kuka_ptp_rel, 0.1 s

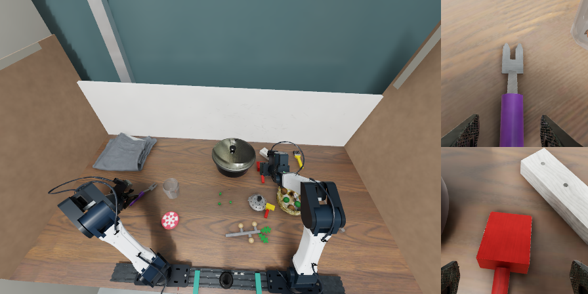R joints 5 112 64 8 -3 -2, 510 -204 88, 75 10 -65, 13 -99 0, 74. L joints 55 122 76 -49 54 95, 315 472 61, 64 -49 -59, -61 -79 0, 42. Camera -84 45 882, 67 1 -74, 5 -100 2

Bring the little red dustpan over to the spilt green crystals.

R: GRIP(73.5)
L: GRIP(41.7)
